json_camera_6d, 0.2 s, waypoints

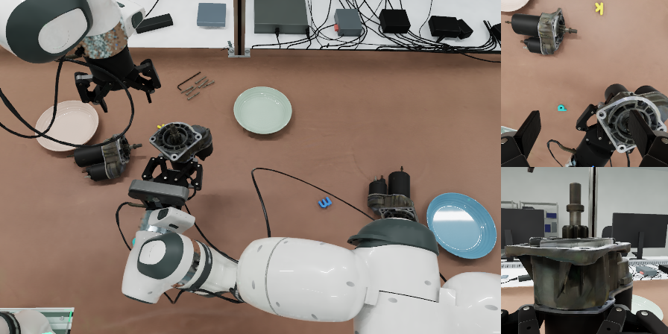R -172 -43 836, 15 -87 46, 99 15 -5, 63. L -261 -132 716, -7 44 89, 95 -25 20, 88. Camera 951, 3 -46 -89
{"right": {"position": [-0.172, -0.043, 0.836], "rotation": [0.027, -0.463, -0.886, 0.988, 0.148, -0.047], "gripper": 0.063}, "left": {"position": [-0.261, -0.132, 0.716], "rotation": [-0.310, -0.863, 0.400, 0.948, -0.247, 0.201], "gripper": 0.088}}

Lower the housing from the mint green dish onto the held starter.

{"right": {"position": [-0.142, -0.060, 0.846], "rotation": [0.018, -0.539, -0.842, 0.984, 0.159, -0.081], "gripper": 0.023}, "left": {"position": [-0.331, -0.124, 0.709], "rotation": [-0.391, -0.821, 0.417, 0.920, -0.332, 0.209], "gripper": 0.088}}
